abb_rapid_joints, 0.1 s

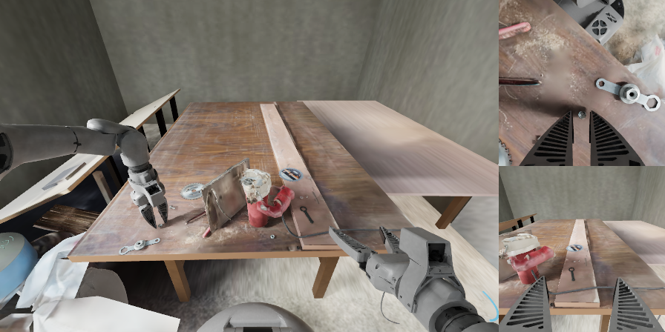R joints -142 4 8 -166 5 -25 8, 220 -247 190, 93 3 -36, 2 -100 -3, 119. L joints -15 54 107 -67 8 -32 -66, 403 360 22, 0 0 -100, -69 73 0, 29. Base. Camera -116 26 603, 84 0 -54, -1 -100 0
T_ROB_R: MoveAbsJ [-142.4,4.3,7.8,-165.8,5.1,-24.6,7.7], vmax, fine, tool0;
T_ROB_R: g_MoveTo 119.1;
T_ROB_L: MoveAbsJ [-14.9,54.0,106.7,-66.8,7.5,-32.1,-65.9], vmax, fine, tool0;
T_ROB_L: g_MoveTo 29.2;
Set_base [0.0,0.0,0.0];

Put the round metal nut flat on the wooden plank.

T_ROB_L: MoveAbsJ [-14.9,53.7,106.8,-66.2,7.5,-32.1,-65.5], vmax, fine, tool0;
T_ROB_L: g_MoveTo 29.5;
